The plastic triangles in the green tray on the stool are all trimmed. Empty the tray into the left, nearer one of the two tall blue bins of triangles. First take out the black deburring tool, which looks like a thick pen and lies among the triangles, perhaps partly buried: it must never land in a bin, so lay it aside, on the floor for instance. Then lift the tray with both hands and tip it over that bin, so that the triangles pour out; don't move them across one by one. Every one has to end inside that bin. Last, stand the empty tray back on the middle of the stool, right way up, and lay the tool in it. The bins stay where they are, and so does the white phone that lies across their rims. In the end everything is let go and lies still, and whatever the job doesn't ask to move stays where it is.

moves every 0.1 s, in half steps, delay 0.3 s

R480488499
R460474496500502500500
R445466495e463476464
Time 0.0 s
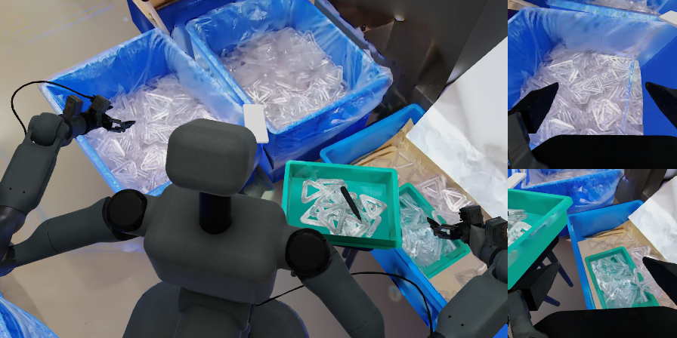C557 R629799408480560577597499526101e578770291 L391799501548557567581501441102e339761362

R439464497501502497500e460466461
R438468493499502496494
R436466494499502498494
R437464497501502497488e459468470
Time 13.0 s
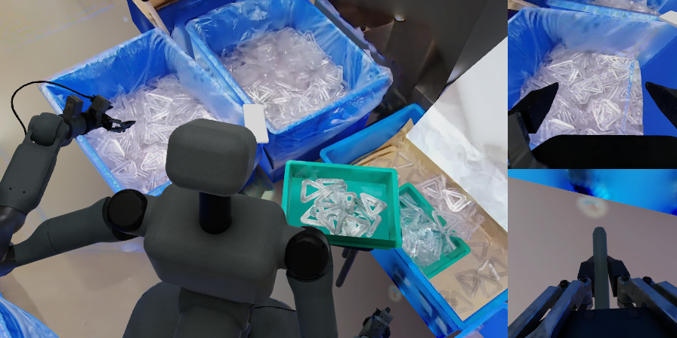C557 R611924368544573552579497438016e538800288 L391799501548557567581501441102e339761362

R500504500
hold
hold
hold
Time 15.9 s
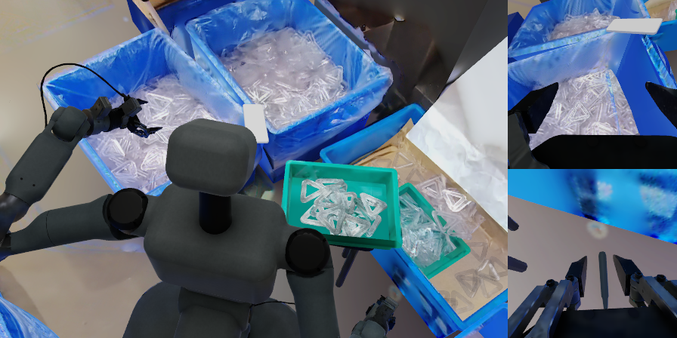C557 R607897369541578548579496439035e536780276 L421792494565553554549524416102e337756370

R501446508501496502500 L544488482507518506500
R499446509 L541488483507516506500
R500436506501496504500 L552486479510520509500
R499448509 L542488482508516505500
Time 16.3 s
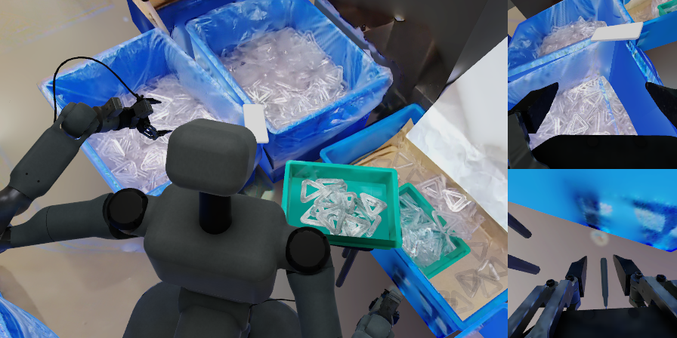C557 R607885371538578549580498440035e537771273 L431790490570554547535531412102e336755375

R502448506503496501500 L540490481508518505500
R501436504503496503500 L549488478510522509500
R505448502 L542488482507516506500
R504448505504496500500 L542488480507516506500
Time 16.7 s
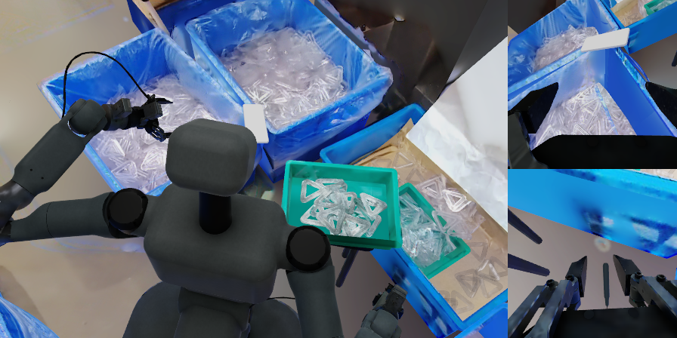C557 R606874372535579551581501442035e537764271 L439789487572555542523538410102e336754380

R502436506506496504500 L550488475510522509500
R507450502 L541488478509518507500
R508448504504496500500 L539490477509516507494
R506436504505494502500 L548490474510520511494
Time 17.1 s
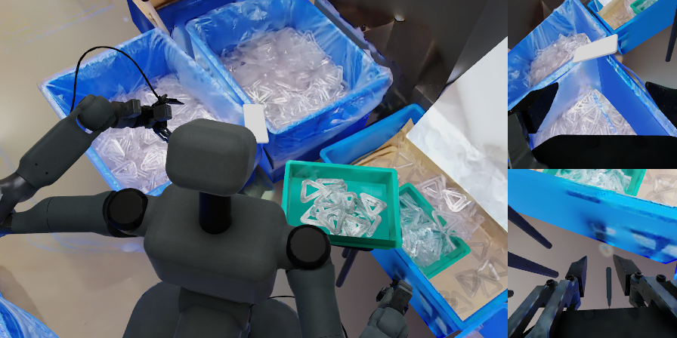C557 R607862373532578554583505444035e536757270 L449786482574557535508544411102e336753386

R509452501 L540490477507518508495
R510450503504496500506 L539490477509518507494
R508436504508494504506 L547490472512522510495
R511452500 L538490475509518507500
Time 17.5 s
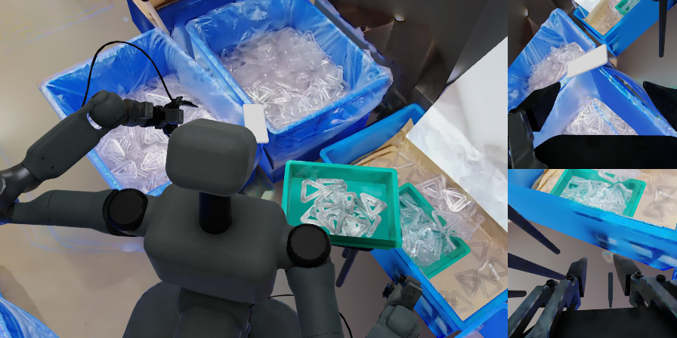C557 R609852373530577557584507447035e534750270 L457785478575560529495549413096e337751393

R511452500503496501500 L538490475509516507495
R508438504505494502500 L547490470510522511500
R511450500504496499500e485494499 L537492474507518508500
R511452500504496500505e485498499 L534492477509516507495
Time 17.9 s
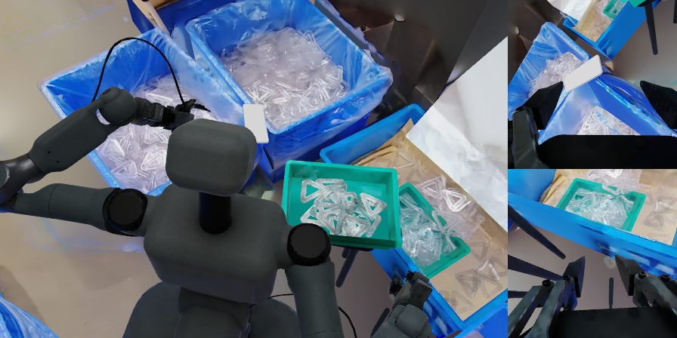C557 R609842374525575561586512450040e533746269 L465783474574562524481554418091e338749401

R511436507509494501505 L546494468513522512495
R513450501504496500500 L537494474510518509500
R512452498504496500500 L535494474512518509495
R510438503507492502500 L543494467515522512500
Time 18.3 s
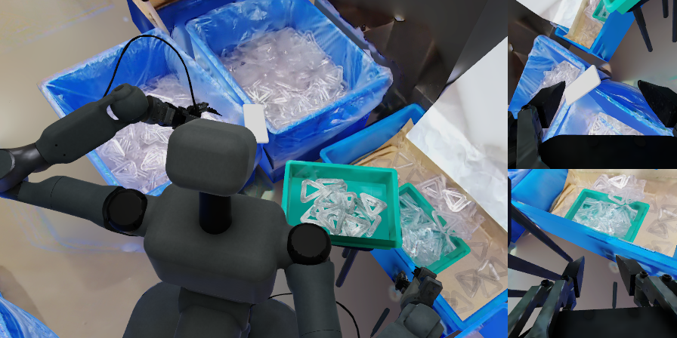C557 R611832375523572565587515453043e531743269 L472782469573566519468557425086e340746408

R511454500504496500500 L536494470510518509500
R511454500503496501505e496500500 L533496473510518509495
R507438506505492502505e498500501 L541498468515522512495
R510448505506496498500 L533496473512518509500
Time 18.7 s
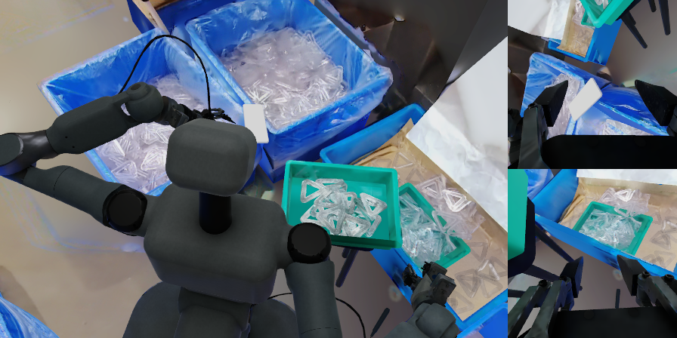C557 R612821376519569569589518458045e531740269 L480781463570570515454560435081e344742419

R508450504504494500500 L534500470510518511494
R501438508508490504500 L543500465516522513495
R507452506504494500500 L533498473512518509500
R503454508503494501505 L530502472512518510495
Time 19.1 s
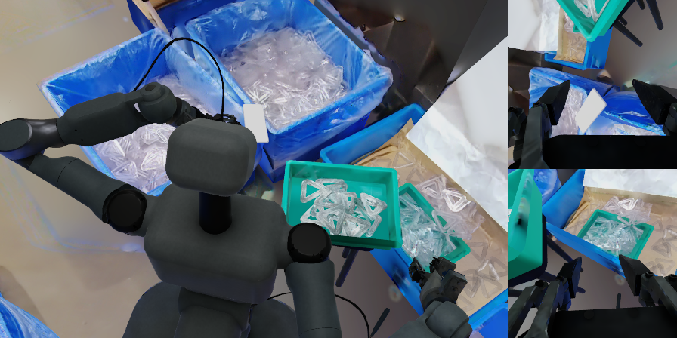C557 R613811377515567572590520462049e531739269 L487781457567573511442561447076e350738428

R495438515506488504505 L541506466516524515500
R500454511503492503500 L532504471512518510500
R494466513500492504500e516496503 L531506474514518510495
R480460522500488506500e523494504 L541510466518524515500
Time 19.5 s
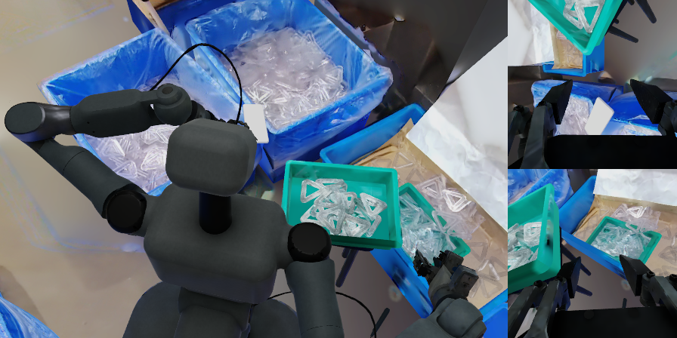C557 R613800379509564576592524469052e533737270 L495782451562578509430560462070e358732438

R475468531500486506505 L548520457520528518493
R469486531495486508505 L546524464521524518495
R478496521495492504500 L526516478513514512500
R481500518497492503500 L520518484508510510500
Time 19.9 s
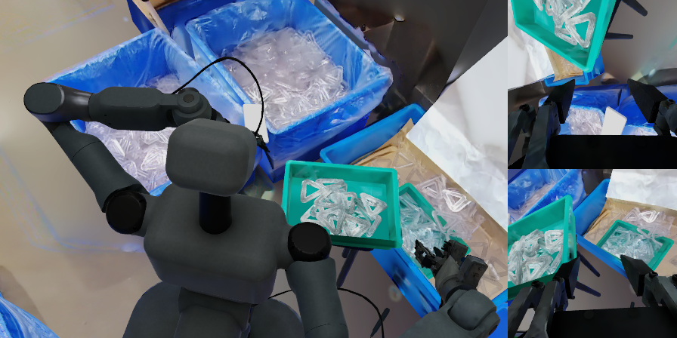C557 R610791382501564577593528476054e536735271 L503783444556583509420556481065e371724447

R476504517496492506500 L526524488510510511500
R476504517495492504500 L524526485510510511500
R483504513 L516516492507506506500
R487504511499496503500 L511514496504504505500
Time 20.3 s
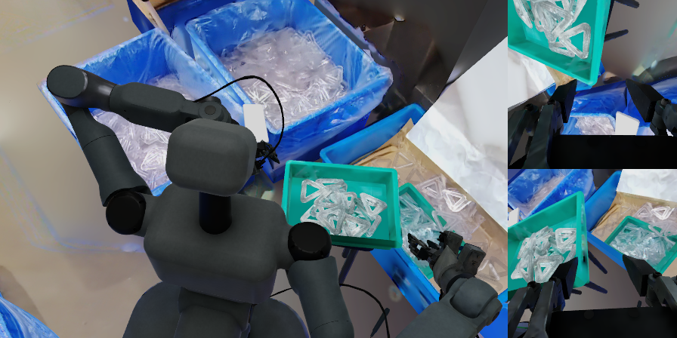C557 R606791386493566575593531481058e541732272 L509788439549586512413550496061e385717454

R487504511 L511514496504504505500
R488504509497498503500 L511514496504504505500
R489504506 L508512499504502505500
R492502507498496501500 L506510500504502505500
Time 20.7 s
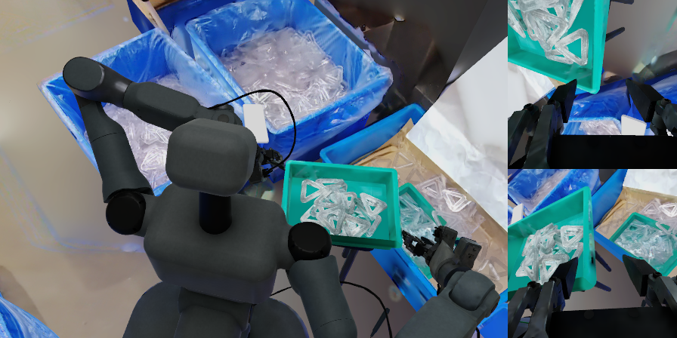C557 R603791389490567574593532483058e543731272 L513791437546588513411546503061e394713457

R492502507 L506508498
R491502505 L506508498503502503500
R493502505499498503500 L508510499e520484497
R495500504 L506506500
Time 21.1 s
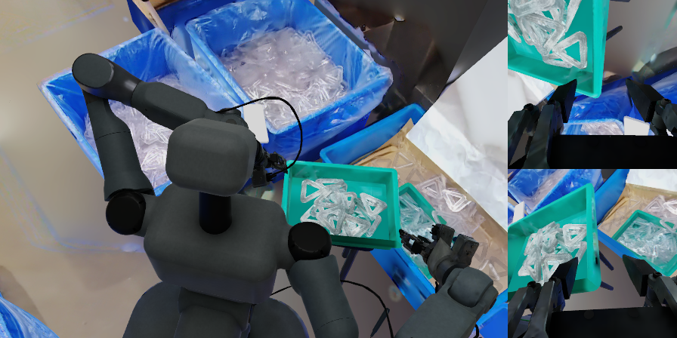C557 R601792390488567573593534484058e544731273 L514794436543589515410543506061e399711458

hold
hold
hold
hold
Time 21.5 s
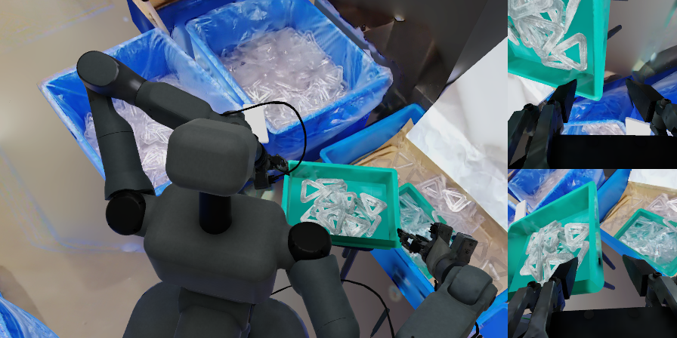C557 R600793390487568572593534485058e546731273 L516795435542589515409542507061e403709458

R495508508498498501500 L505512496501502504500
R490518519496498501500 L511524490503502508500
R485528529494498502496 L517538487502502512494
R483534534495498504500 L520548491502502512494
R482536539497498503490 L522554501501500508490
R487538539501498502492 L519554506499500503492
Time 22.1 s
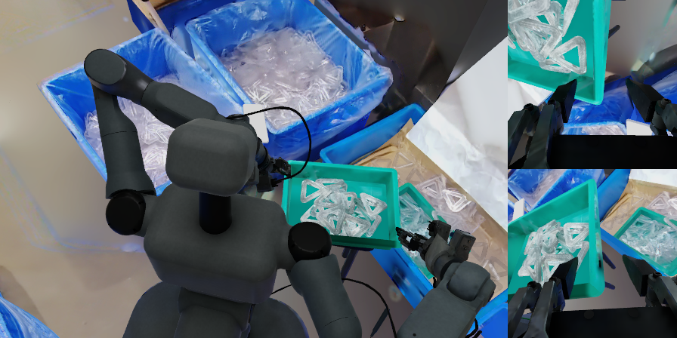C557 R599795393486569571593534484058e548731274 L517798434539591516408538509060e408709459

R489532534501498502488 L514546510500500500488e526512507
R491524527500500500492e524500508 L512538509500500500492e521508505
R493512515502500499460e510494505 L506520504500500500460
R493506505500498500460 L501508502498498501460
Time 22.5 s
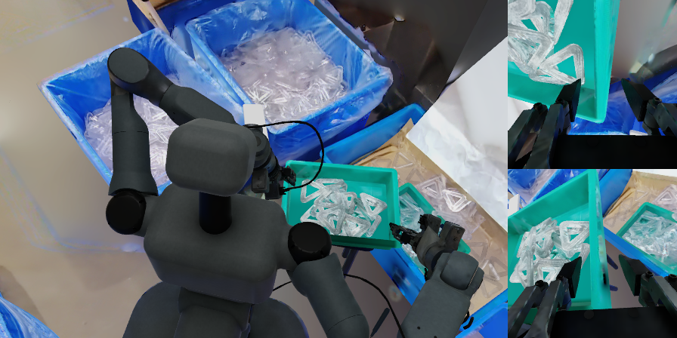C557 R597803401485570569592536484046e555733276 L522809434536592516407535509048e419710461

R498502501500500500469 L500500500500500500468
R504502499499500498483 L496502501501500502485
R504502499499500498483 L496502501501500502485
R503502497500500500483 L496502500500500500485
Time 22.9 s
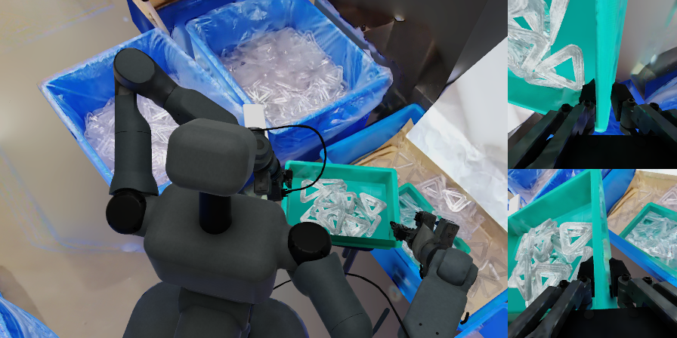C557 R596804403484570570592536485017e558733276 L523812435536592516407535509017e421711461

R508488497502500499490 L501486502502500499490
R510474498506502498490 L503472503506500500490
R508454510511502496490 L504450516512500498490
R504442522515500494490 L498438524513498495490
R494442541516498492490 L485442535515496494490
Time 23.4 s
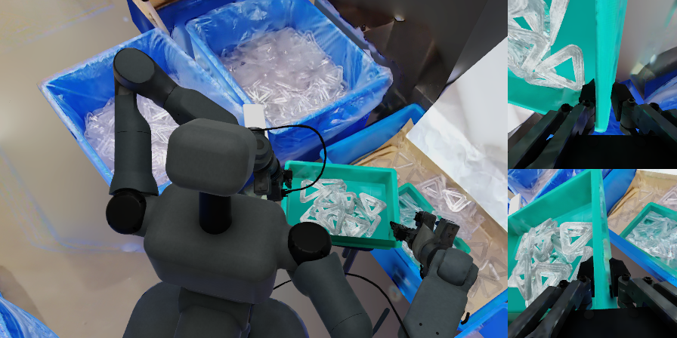C557 R596803403484569570592536486017e557733276 L523810435536592517407535510017e420710461

R487448552516496492490 L475452543517494494490
R483462547514496493490 L474464539513496495490
R488472536511498494490e510502503 L479476529509498497490
R491478527508498497490e508496504 L482484521508496497490e474480482
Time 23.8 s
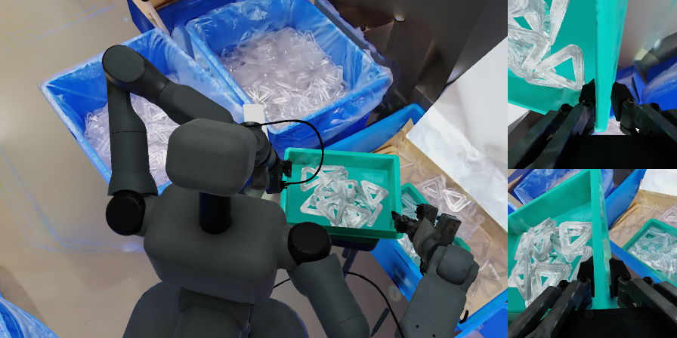C557 R594793409485562577594534490017e556735275 L521799441539588528408537512017e416703457

R495482521508498497490 L487488516506496498490e481480483
R499486515506500498490 L490490514
R499488513506500498490 L492492514503500497490
R499488513 L493492511
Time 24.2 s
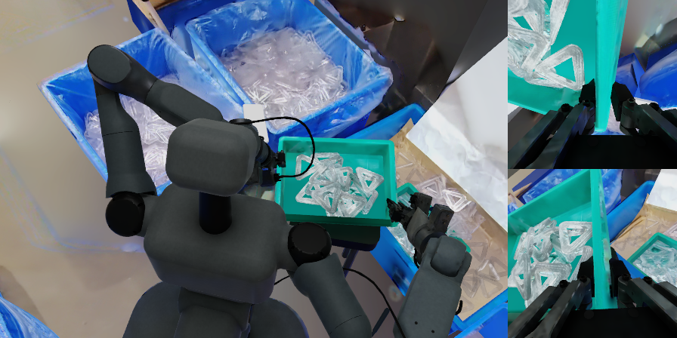C557 R591789415485559580595532494017e558737276 L518795446540586533408538512017e410700455

R500488513 L493492509504498499490
R502488510504500499490 L493492511e493484488
R502488510 L493492509e491484486
R500488513505500496490 L493492511504498499490
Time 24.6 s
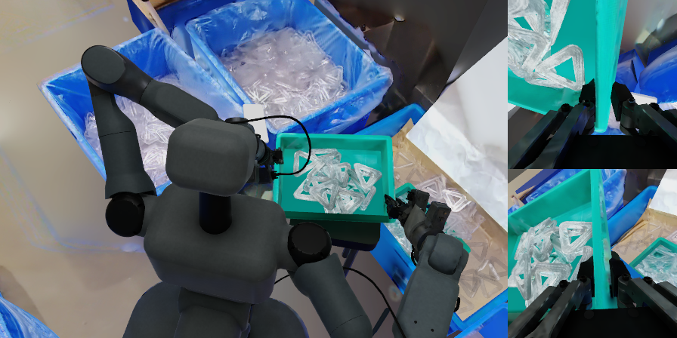C557 R590788417485557581595532495017e558737276 L517794447541585534409539512017e407699453

R502488510 L495494508
R504490505 L498496505
R507492502 L499496503
R507492502 L501496504
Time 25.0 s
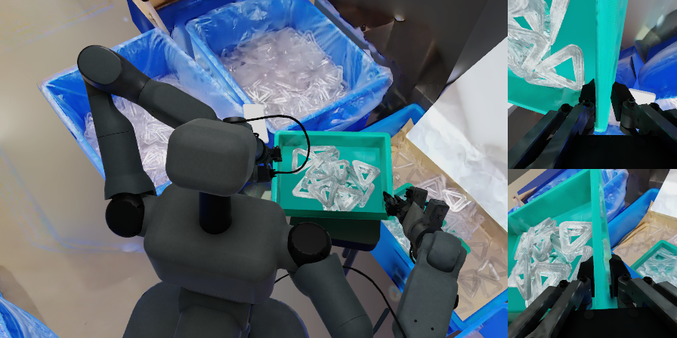C557 R589787419485556581595531496017e559738276 L515793449541584536409539512017e406697452

R507492502 L501496504
R507494502
R504496500
R504498500
R504498500
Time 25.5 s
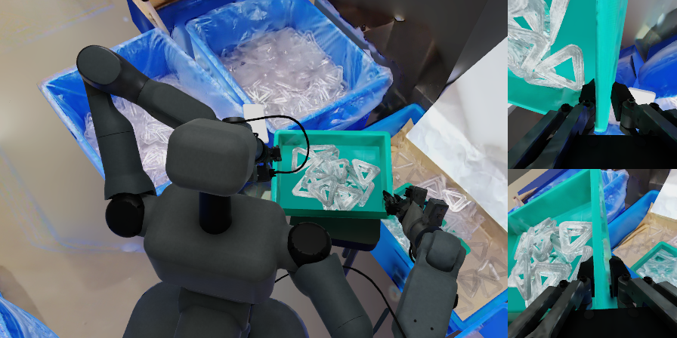C557 R589786419485556582595531496017e559738276 L515793449541584537409539512017e405697451

R504498500
R504498500
R504498500
R504498500
R504498500
R504498500
R504498500
R491492527504498499490 L482494520502496499490
R477486553506494498490 L464488537506494498490
R470484562508492497490 L456488542506492498490
R480490539506494498490 L469494526504494500490
R478490540506496498490 L470494528504494500490
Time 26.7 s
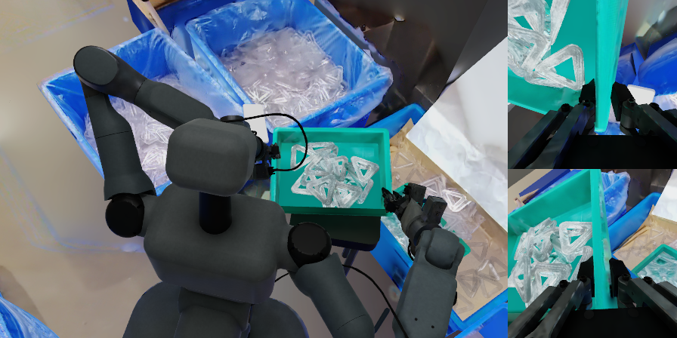C557 R586785425484554582595530499017e563739278 L512791453541582539409540511017e402697450

R471490553506494498490 L461492538506494500490
R464488564506492498490 L452492543506492500490
R475492543504494499490 L464496528504494499490
R475492543504494499490 L465496528502494499490e466496478
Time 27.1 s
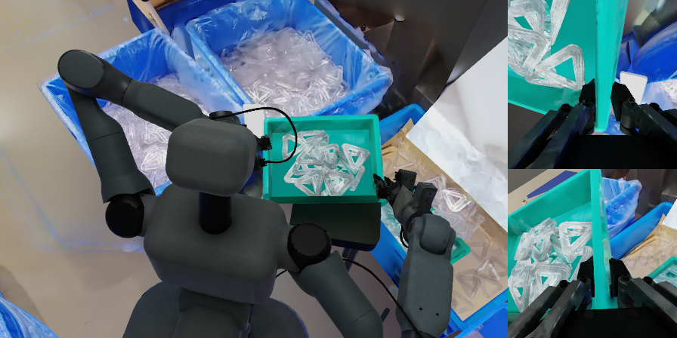C557 R581783434481551584596529504017e572742283 L506789460541580544409541509017e393698447

R471492553504494499490 L457496535503492501490e461498474
R465490562506492498490 L453494541504490500490
R475492543504494499490 L465496528504494499490
R475494543502494499490 L464498528502494499490
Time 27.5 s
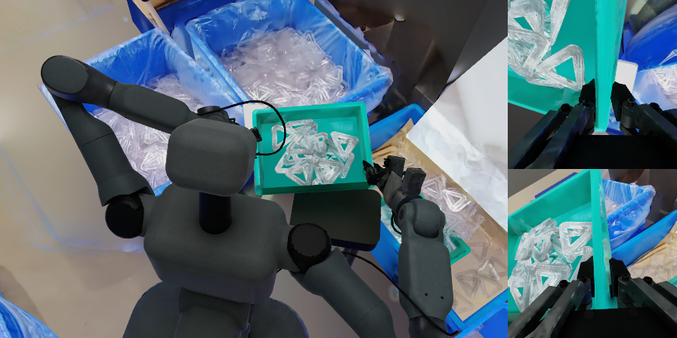C557 R575781443478549584596528509017e580743289 L499788466540579547409542507017e386699444

R469494554502494499490 L457496535502492499490
R464492560504494499490 L452496539502490499490
R475494543504496499490 L465496528503492501490
R475496543501494497490 L465498526501494502490
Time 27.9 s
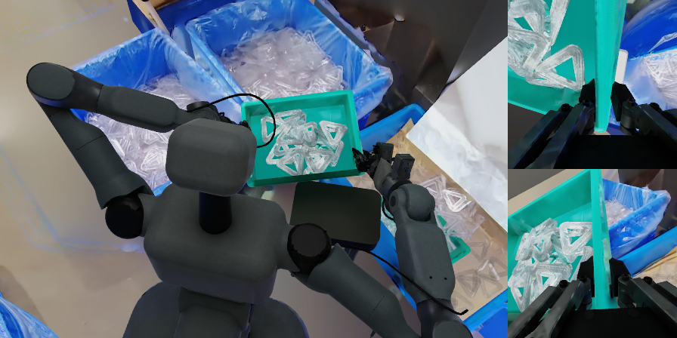C557 R567780455473547584595527515017e591744300 L490787473538577551409542503017e377701440

R469496554502494499490 L459498532502492499490
R464492560502492499490 L454496536502490499490
R464494558502492499490 L453496534502492499490
R462492559502494499490 L452496537502492499490
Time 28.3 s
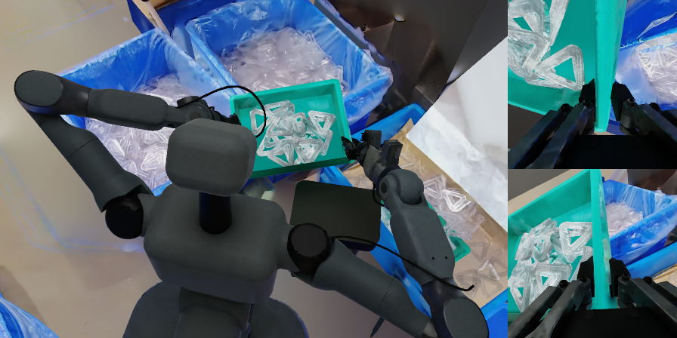C557 R560779465469546583594526520017e600745312 L482786480535576554409542498017e369704436

R461492557502494499490 L452498537500492500490
R461490557504492499490 L451496535500492500490
R459490558502492499490 L449496536502490499490
R459492558502494499490 L449496536502490499490
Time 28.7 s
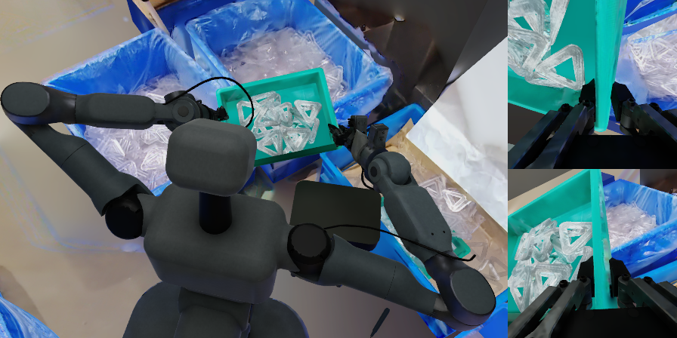C557 R551779476465546581593526526017e608746328 L473786486532576557410543494017e361710431

R459492558502494499490 L449496536500492500490
R457492558502494499490 L449494536500492500490
R457492558502494499490 L449492536500492500490
R457492556502494499490e501484578 L449492534500492500490
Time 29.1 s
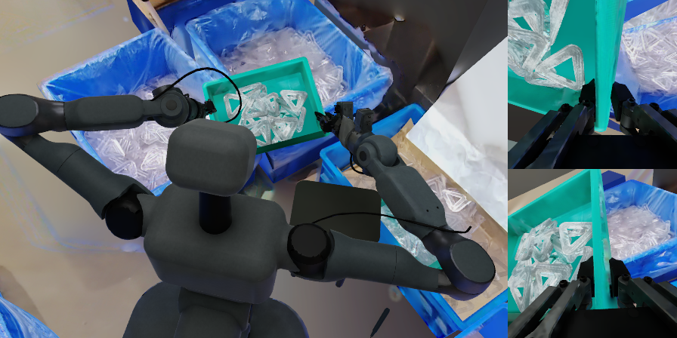C557 R541778487460546580592525531017e611746345 L463785493529576559410543489017e355715425

R456492554500494500490e499480577 L449492534502490499490
R458494554500494500490 L450494531502490499490
R456496554501492502490 L447494530500492500490
R454496553501494502490 L447492530499492503490
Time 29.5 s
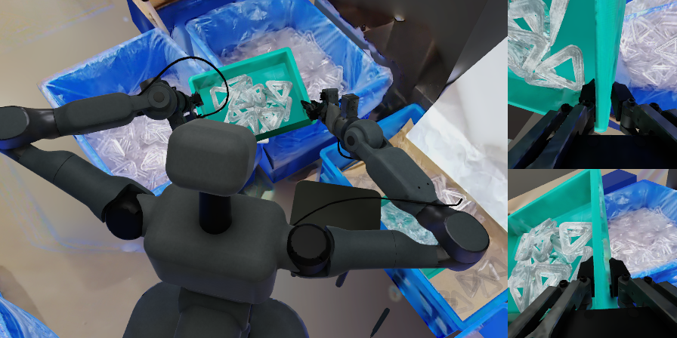C557 R532777497457546578590525536017e612746360 L453785499526576560411543484017e350721421

R454496553501494502490 L446492533501492502490
R453496551500494500490 L446490533501492502490
R453496551501494502490 L445490531500492500490
R453496551501494502490 L445490531500492500490
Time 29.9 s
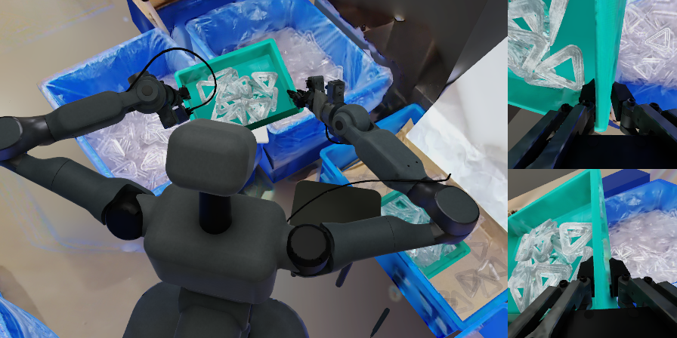C557 R522777507452545575588525541017e610744375 L443784504522576561412542479017e346726417

R450498550501494502490e473482565 L445490529501492502490
R450496550501494502490e470480564 L443488530501492502490
R452494550500494500490 L445488529501492502490
R450496548499494503490 L445488529501492502490
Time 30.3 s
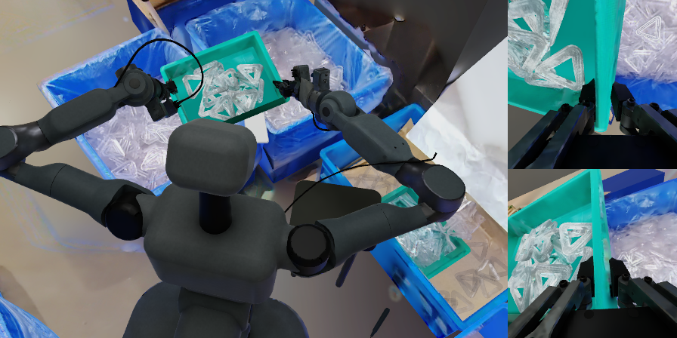C557 R509777518447545572585527546017e605743391 L431783510517577562413541473017e343732413

R448496549499494503490 L444490527501492502490
R449498546501494502490 L444490527501492502490
R449496546501494502490 L441488526501492502490
R446496545501494502490 L441488526501492502490
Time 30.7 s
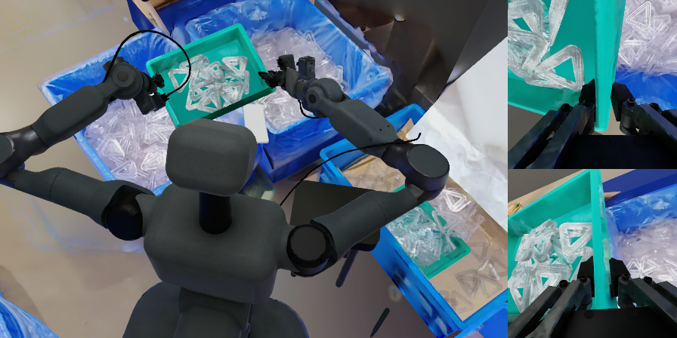C557 R498776527443545569582527550017e598741404 L419782515513577562414540469017e341736410

R446494545501494502490 L441486526501492502490
R446494545501494502490e452490550 L441486526501492502490
R444494544501494504490e450488548 L439484525503492501490
R446496543501496504490 L441484524503494503490
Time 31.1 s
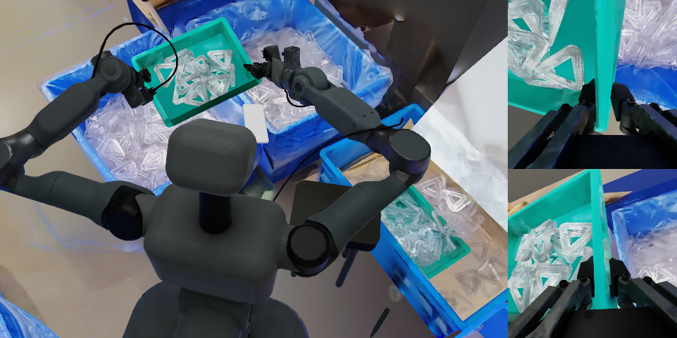C557 R486776536439544566579528554017e589740415 L408780520509577563415539464017e340740408

R445496542501496504490 L441484524503494503490
R445496542501494504490 L440482522501492504490
R445496542501494504490 L440482522501492502490
R444494540501496504490 L440480522503494503490
